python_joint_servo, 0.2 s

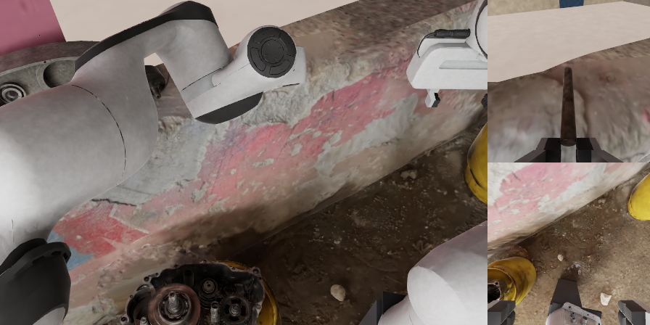R joints -52 -62 -24 -157 -21 98 62, 242 -521 525, 1 1 -100, -34 -94 -1, 78. L joints -9 45 20 -72 31 144 -21, 514 -256 439, 69 -14 -71, -22 -97 -2, 11. Camera -95 -28 965, 59 -21 -78, -34 -94 0
right.servo_j([-0.908, -1.074, -0.418, -2.737, -0.358, 1.703, 1.085])
right.gripper.move(0.078)
left.servo_j([-0.153, 0.792, 0.345, -1.256, 0.533, 2.516, -0.369])
left.gripper.move(0.011)

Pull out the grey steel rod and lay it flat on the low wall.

left.servo_j([-0.123, 0.901, 0.344, -1.124, 0.517, 2.513, -0.388])
left.gripper.move(0.000)
